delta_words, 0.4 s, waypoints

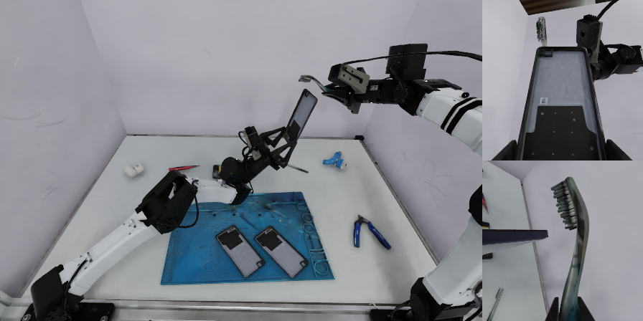R 244 283 632, -72 28 64, 27 -73 63, 15. L 142 403 577, 70 -69 19, 23 -2 -97, 73. Camera 656, 1 65 76, 100 -1 0

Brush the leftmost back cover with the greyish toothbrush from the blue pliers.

R right 39 down 5 near 20 tipaway 5 tipright 11 close 15 L left 32 down 21 near 20 cw 2 tipleft 18 close 11
